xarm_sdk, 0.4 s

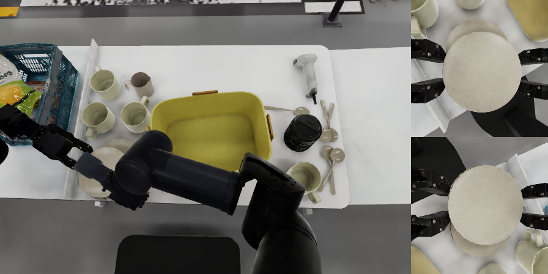R 277 70 49, 17 28 -94, 86 -51 0, 31. L 368 217 54, -15 -25 -96, -86 51 0, 31. Camera 141 -202 845, 35 5 -94, -1 -100 -5
right.set_servo_cartesian([277.0, 69.8, 49.1, 179.7, -19.2, 59.2])
right.set_gripper_position(271)
left.set_servo_cartesian([368.1, 217.0, 54.4, -179.9, -17.1, -120.7])
left.set_gripper_position(271)

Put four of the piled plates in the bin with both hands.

right.set_servo_cartesian([282.5, 78.6, 59.4, 180.0, -20.8, 58.5])
right.set_gripper_position(265)
left.set_servo_cartesian([362.2, 207.6, 58.5, -179.9, -18.6, -121.3])
left.set_gripper_position(262)
